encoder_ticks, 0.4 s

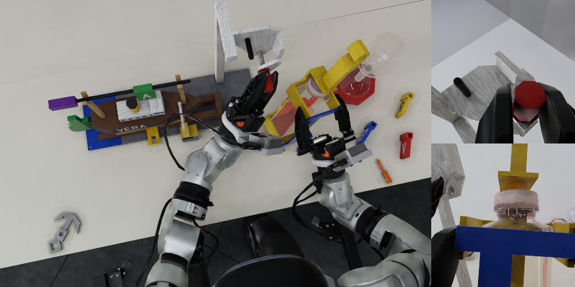R joints -15 -48 50 6 41 -68 -28, 303 -179 169, 88 8 46, 22 -94 -26, 74. L joints -49 -4 -19 41 61 -39 39, 347 -88 242, 49 -56 67, 3 -75 -66, 16. Camera 142 39 844, 19 -4 -98, -19 -98 0
1880,1503,2618,2115,2519,1272,1731,74,1492,1999,1837,2516,2739,1609,2494,16

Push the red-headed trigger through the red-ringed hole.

1880,1503,2618,2115,2519,1272,1731,53,1529,2005,1815,2451,2725,1633,2468,0
